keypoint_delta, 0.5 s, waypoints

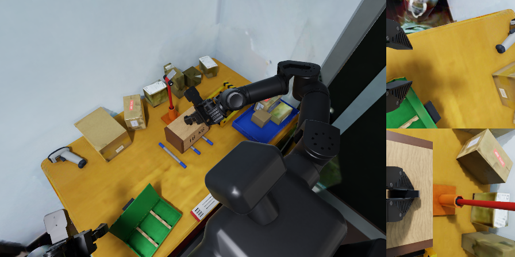R -22 844 630, -42 82 40, 70 0 72, 12. L -333 781 117, -17 91 39, 92 0 39, 52. Camera 1002, 0 83 56, 100 0 0

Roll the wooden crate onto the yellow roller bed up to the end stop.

R518500519511500510494500493 L500500500504500502496500498
